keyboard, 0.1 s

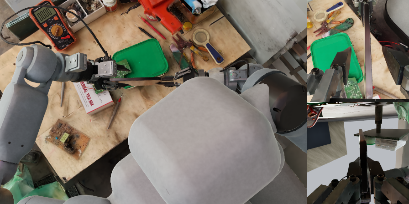R 16 1195 250, -100 3 -3, 3 -1 -100, 9. L -78 1132 250, 71 70 4, 5 1 -100, 43. Camera 1368, 0 99 15, 100 0 0

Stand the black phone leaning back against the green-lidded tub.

R> a1 x9 L> d2 f2 x1
